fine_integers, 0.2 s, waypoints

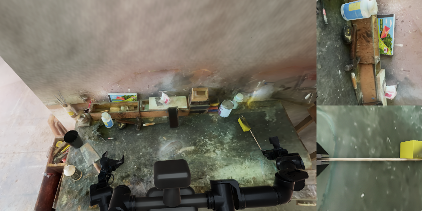R 335 -720 32, 50 5 -86, 17 -98 4, 4. L 359 331 129, 92 -27 -28, -28 -96 -1, 107. Camera -112 44 1336, 57 -1 -82, -5 -100 -2
33533,-72024,3179,-30128,-2737,-8152,433,35888,33074,12927,23659,-3497,17786,10660

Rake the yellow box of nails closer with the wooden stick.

31372,-68901,2896,-29963,-3039,-7703,0,35888,33073,12927,23659,-3497,17786,10660
